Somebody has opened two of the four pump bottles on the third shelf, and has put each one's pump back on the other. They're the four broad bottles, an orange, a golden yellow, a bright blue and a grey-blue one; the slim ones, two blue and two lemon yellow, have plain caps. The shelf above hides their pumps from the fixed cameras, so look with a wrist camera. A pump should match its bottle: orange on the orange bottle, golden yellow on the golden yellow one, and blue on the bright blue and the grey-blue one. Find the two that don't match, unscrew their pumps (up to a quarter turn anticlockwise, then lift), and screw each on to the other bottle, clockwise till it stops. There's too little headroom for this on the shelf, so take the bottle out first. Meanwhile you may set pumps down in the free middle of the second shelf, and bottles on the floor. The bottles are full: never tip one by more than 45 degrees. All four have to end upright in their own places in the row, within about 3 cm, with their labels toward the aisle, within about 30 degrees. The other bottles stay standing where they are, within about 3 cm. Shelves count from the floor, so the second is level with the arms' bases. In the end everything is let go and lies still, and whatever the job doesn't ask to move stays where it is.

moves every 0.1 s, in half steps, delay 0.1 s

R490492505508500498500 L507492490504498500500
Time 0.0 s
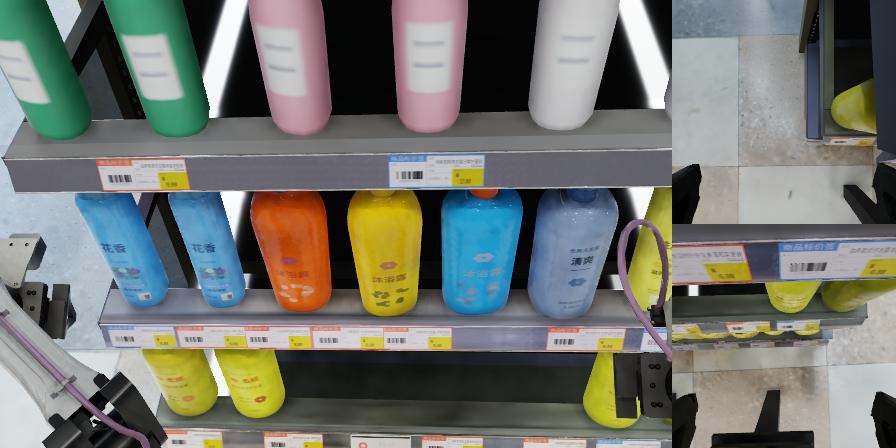C548 R578698356505588547600500491090 L384697391501588547600502494090

R480484507518498495500 L515484481506494500500
R455462515539496490500 L544462461516488499500
R439442520559494486500 L567434444526482502500
R432422526575494489500 L598414440537480508500
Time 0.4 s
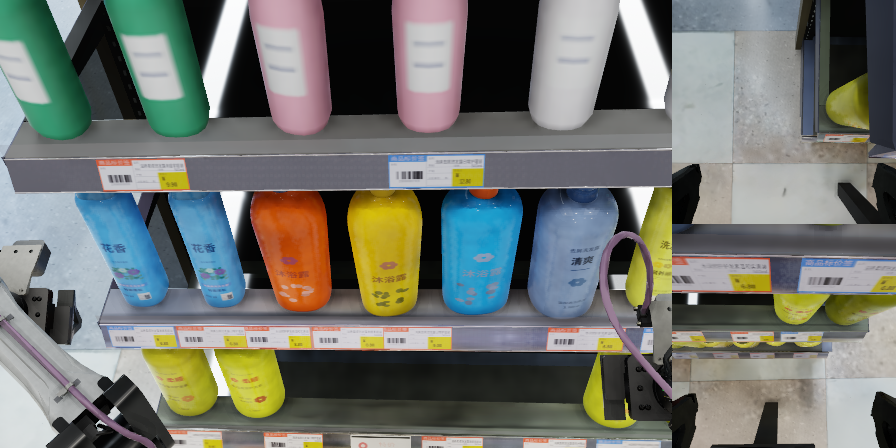C548 R570695357505580559600495498090 L389697386501588548600500498090

R438410534586498495500 L615406451543480511500
R446400539590502502500 L631416476543486513500
R451396543591502510500 L634430496541492511500
R458384535593506516500 L635442510543496509500
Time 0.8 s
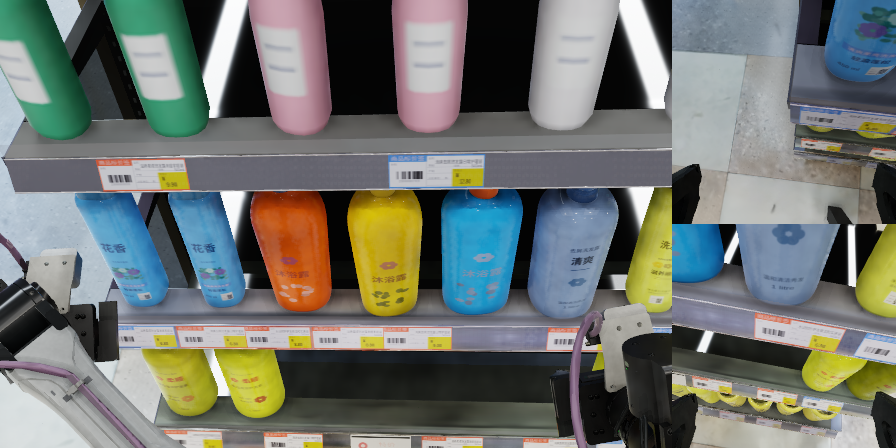C548 R555686359494550586599491512090 L411684378491576564600508505090

R459374525594508522500 L625448508543494509500
R461372512588510527500 L616448503547496507500
R468374502580514531500 L608444501552496505500
R490392497562518528500 L592444498556498498500
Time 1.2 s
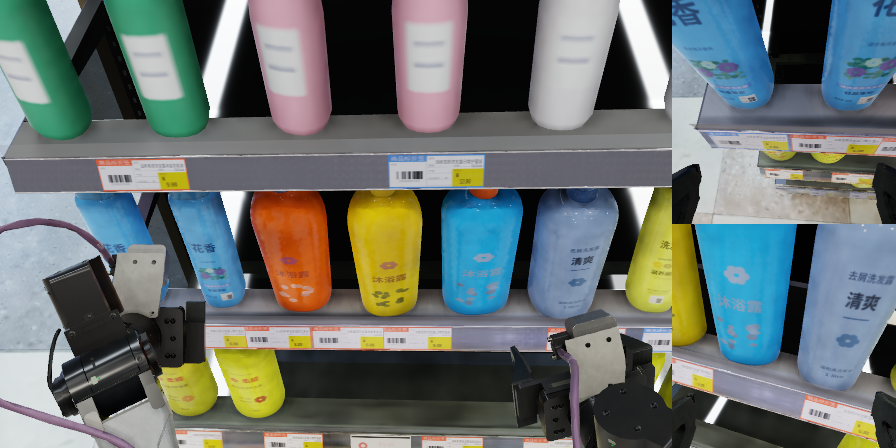C548 R542673361481512597598491520090 L436679377494562579599512498090

R508410494546520525500 L584442497558500494500
R526432496527520522500 L572436493560502490500
R528454498517516517500 L568436496559504486500
R522472499509510509500 L562436492559506482500
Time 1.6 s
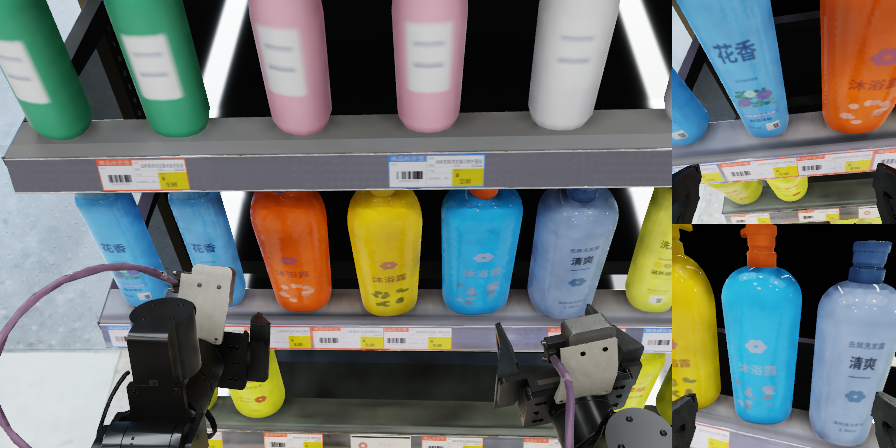C548 R541664361487494599599497513090 L455675373508541591598511486090

R514484497506506506500 L557432488559506478500
R510490497504504504500 L555428485559506474500
R508492498 L555426481556508470500
R506496498 L547428477550506469500
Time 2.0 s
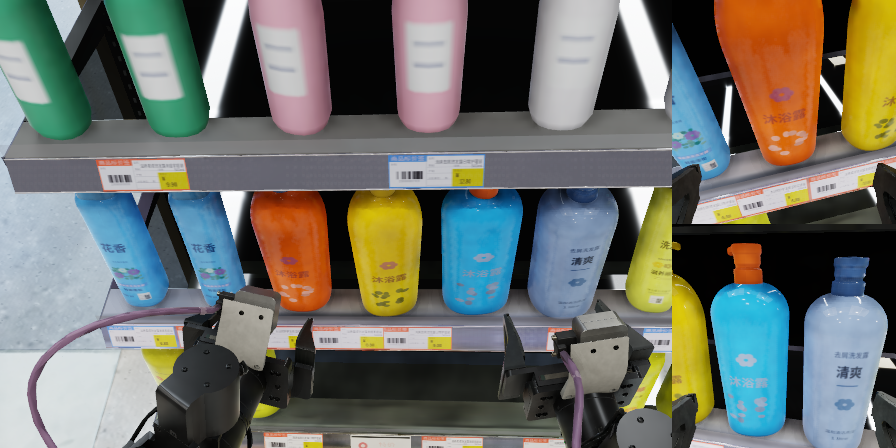C548 R543662361490491599599499510090 L471671369528518594595509470090

L539430476546504467500
L519436481536498470500
L503446486528494474500
L486454493519490479500
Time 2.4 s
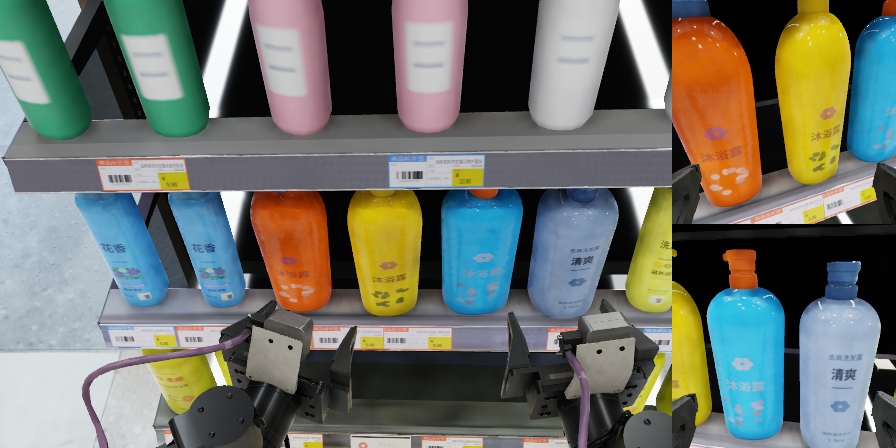C548 R543662360490491599600500510090 L480666365537499593593505463090

L480464497513490485500
L482474499507492490500
L486482499506494494500
L490486499504496496500
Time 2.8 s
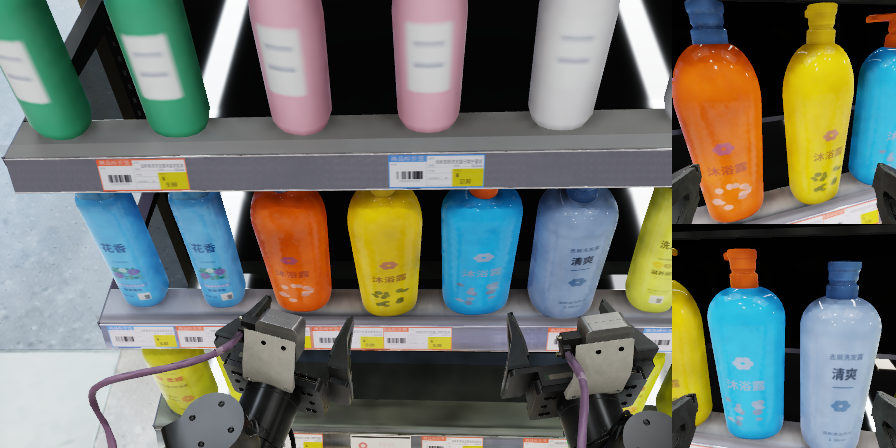C548 R543662360490491599600500510090 L479663365533494594594501467090

L492488499504498496500
L492490499
L494492498
L496496498
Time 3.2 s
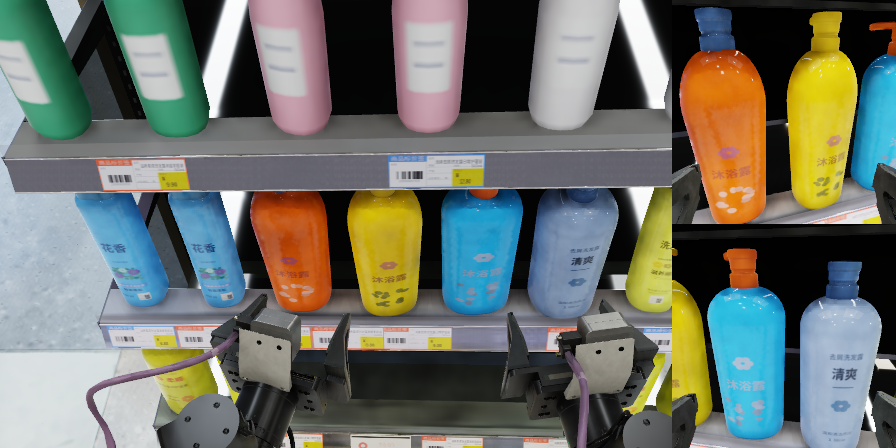C548 R543662360490491599600500510090 L478662365533492594595500467090

hold
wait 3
L498512506498496500500
L495524514498492500500
L486556533494482502500
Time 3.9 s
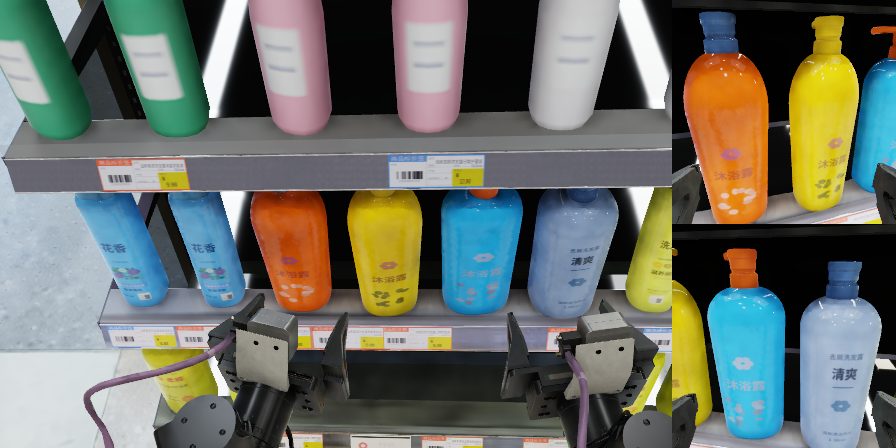C548 R543662360490491599600500510090 L478662365532492595595500468090

L477582550492472501500
L472596564490470501500
L476596570490472497500
L484568571494480492500
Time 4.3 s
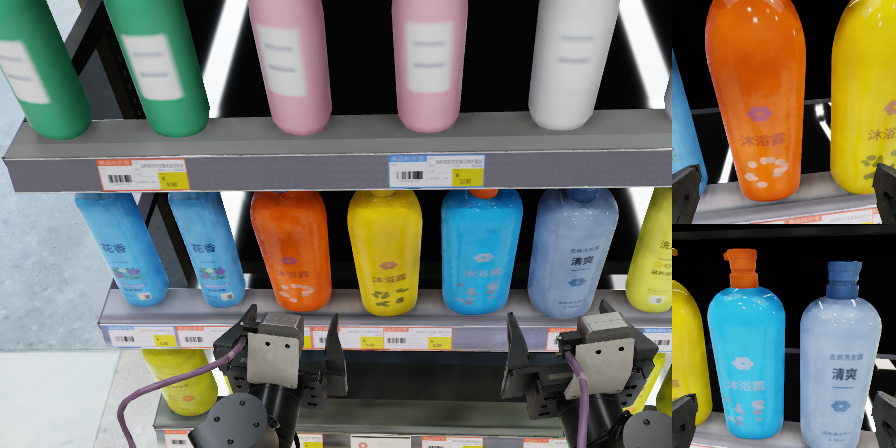C548 R543662360490491599600500510090 L471678375511498599599505489090

L501546572495490490500
L512520557499500490500
L517504543501506490500
L517494521503510490500
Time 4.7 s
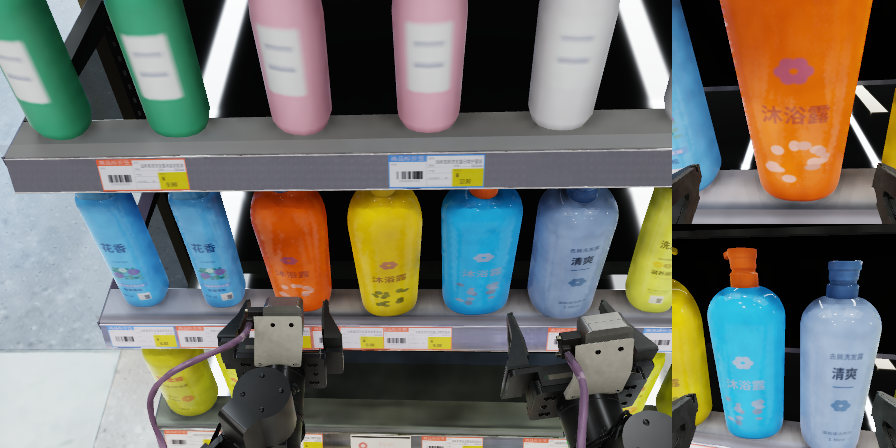C548 R543662360490491599600500510090 L470685385504502600600504496090

L513492511503508492500
L510494505502506494500
L508498505502504496500
L506500506
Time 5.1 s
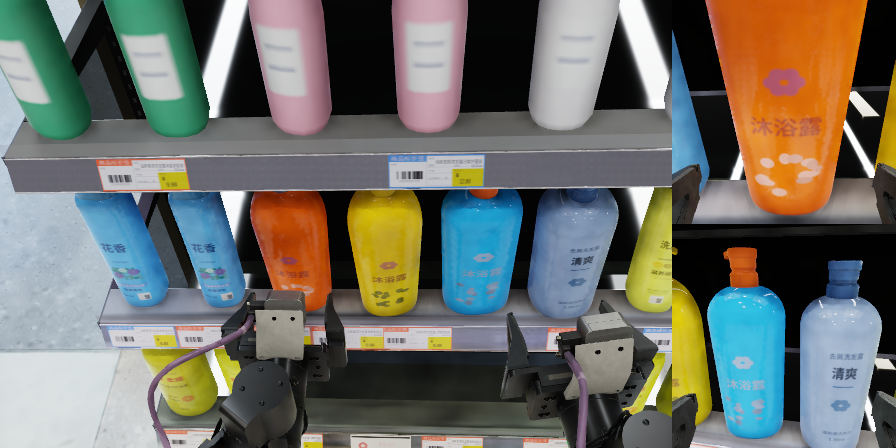C548 R543662360490491599600499510090 L471684385506500600600502494090

L504500506
L504504506
L502504504
L502504502
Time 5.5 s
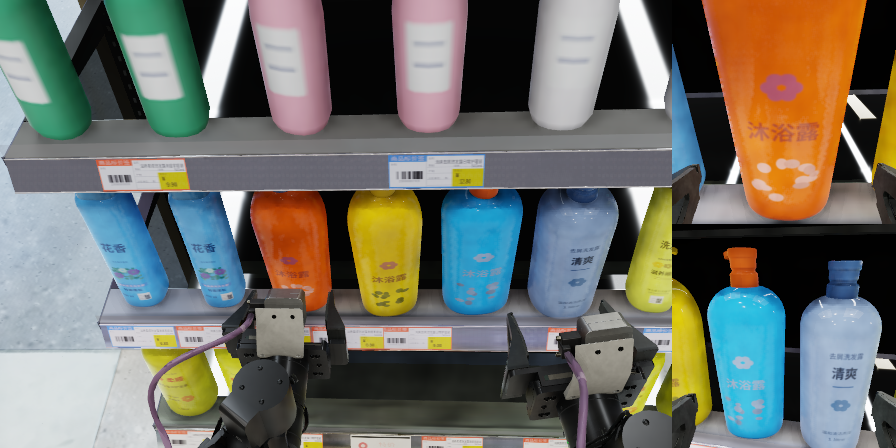C548 R543662360490491599600499510090 L471684386507500600600501493090

hold
hold
hold
hold
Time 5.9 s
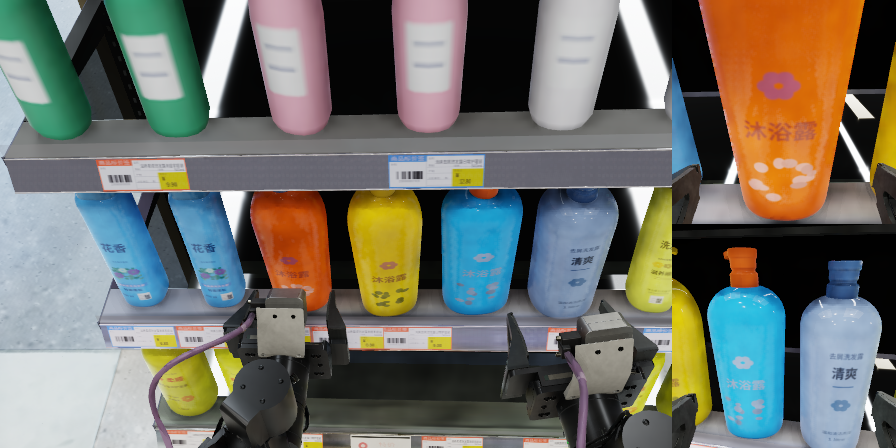C548 R543662360490491599600499510090 L472684386507500600600501493090

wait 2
L502502504
L505502510498502500500
L508504528
L511502541500504500500
L513496555502506498500
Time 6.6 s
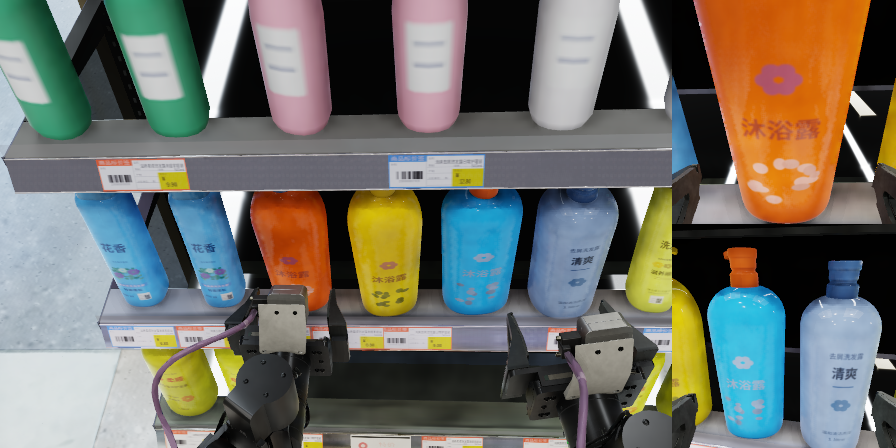C548 R543662360490491599600499510090 L472686389507502600600502493090

L514488561504506496500
L512476557508506496500
L511462549512506493500
L508452532514504493500
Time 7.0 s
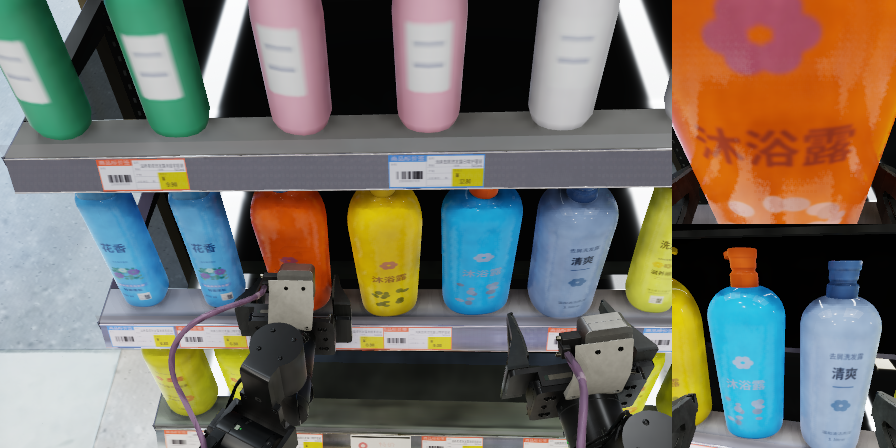C548 R543662360490491599600499510090 L473693401506508599600504493090

L505446518516502493500
L504450508514500493500
L502458504512500495500
L500464502508500496500
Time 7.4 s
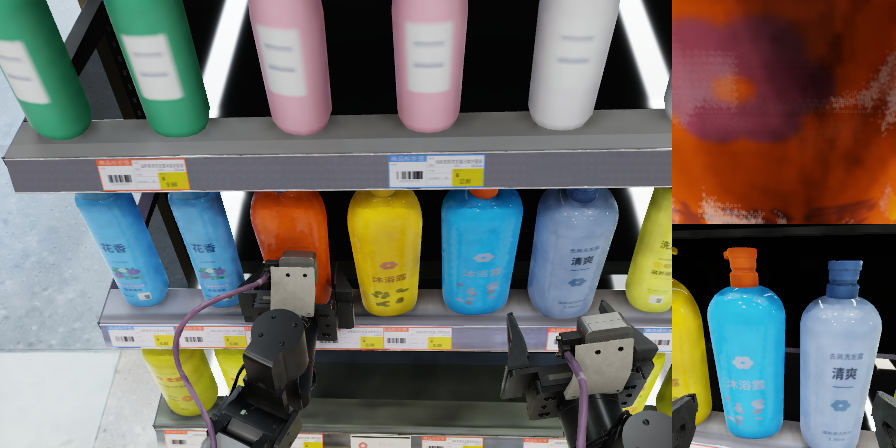C548 R543662360490491599600499510090 L473690403507505600600502493090

L500466500508500496500
L500468500508500496500
L500470500508500498500
L500472500506500498500
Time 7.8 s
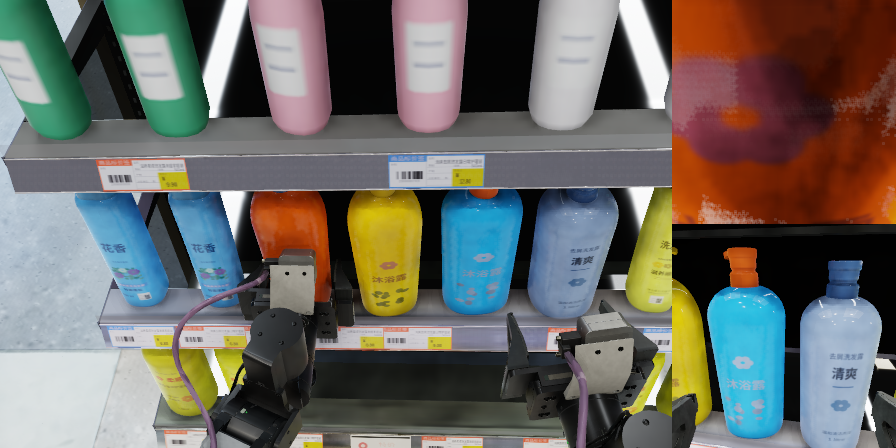C548 R543662360490491599600499510090 L473688403507503600600502493090

L500482500
L500492500
hold
hold
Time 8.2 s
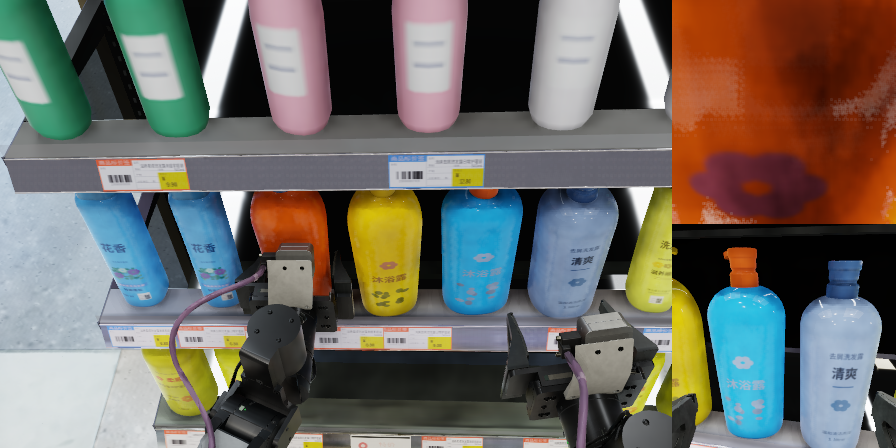C548 R543662360490491599600499510090 L473686403507501600600501493090

hold
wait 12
R484500499494496498463 L500502500500500500460
R468500498488490497463 L500502500500500500460
R427498493474482494479 L504498500500502500460
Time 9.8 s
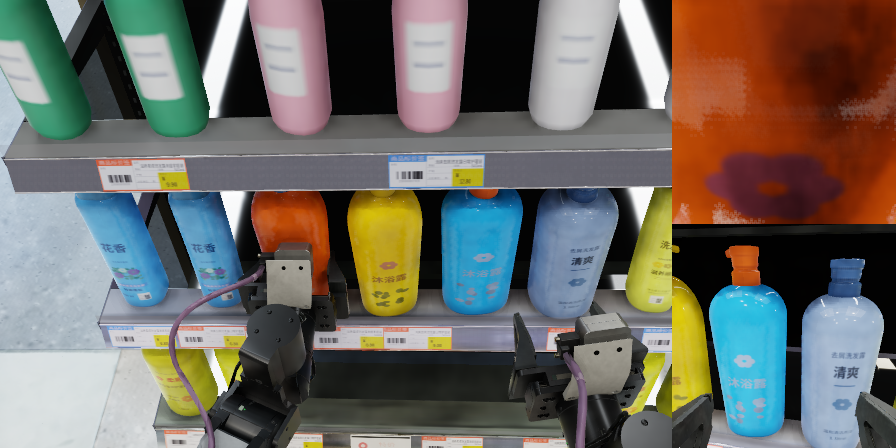C548 R542663360489492599599499511063 L473686403506501600600501494079

R397496490463476492500 L504492498500502500460
R370504480453474489500 L504472498504502500460
R364520472447476485500 L504452496506502498490
R373530462447482485500 L502428494514502495490
